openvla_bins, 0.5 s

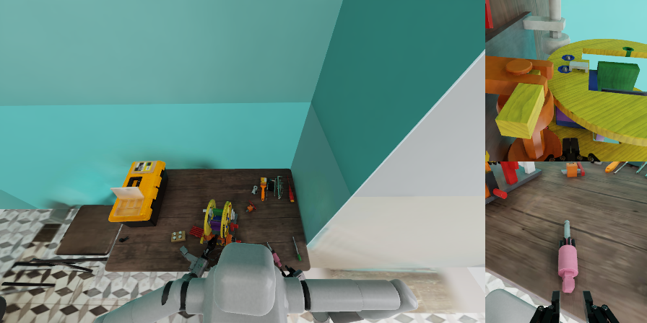R 229 592 1001, -41 -27 87, 88 -36 31, 26. L -149 431 1055, 39 -62 68, -3 -75 -66, 0. Camera 1192, -1 -64 -77

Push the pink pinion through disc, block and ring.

125 126 135 116 110 144 92 128 128 128 128 128 128 0
